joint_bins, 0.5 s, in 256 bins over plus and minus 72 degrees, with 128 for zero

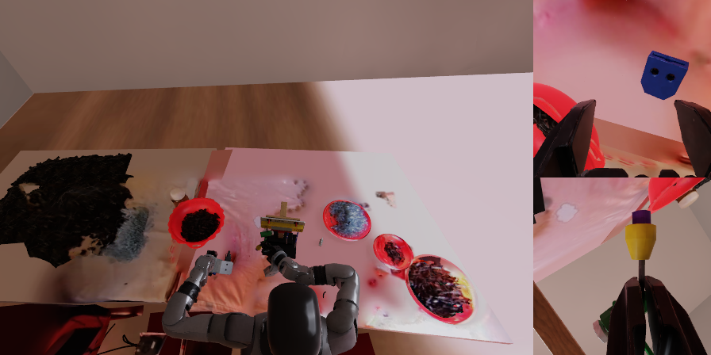R joints -73 -29 88 -11 -73 30 38, 326 90 150, 73 60 -34, -36 75 55, 4. L joints -9 84 -14 -10 14 8 -54, 267 294 75, 39 5 -92, -91 18 -38, 57. Camera -116 58 1077, 65 3 -76, 6 -100 1

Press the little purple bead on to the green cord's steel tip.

115 135 143 144 117 113 139 0 82 107 103 182 133 81 93 180
